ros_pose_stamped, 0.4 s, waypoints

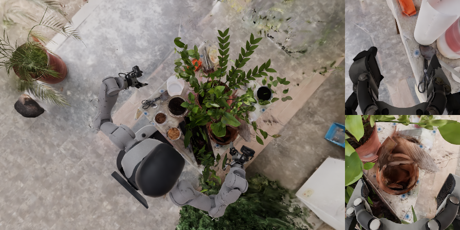R 457 -333 388, 78 24 -58, 29 -96 0, 121. L 355 441 297, 75 -28 -60, -34 -94 2, 78. Camera 272 90 1388, 3 3 -100, 68 -73 0
right_pose: {position: {x: 0.4567, y: -0.3327, z: 0.3875}, orientation: {x: -0.879, y: -0.132, z: -0.452, w: 0.069}}
right_gripper: {position: 0.1206}
left_pose: {position: {x: 0.3555, y: 0.4414, z: 0.2971}, orientation: {x: 0.882, y: -0.152, z: 0.438, w: 0.085}}
left_gripper: {position: 0.0777}

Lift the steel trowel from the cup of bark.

left_pose: {position: {x: 0.3393, y: 0.3927, z: 0.2717}, orientation: {x: 0.970, y: -0.093, z: 0.217, w: 0.058}}
left_gripper: {position: 0.0419}
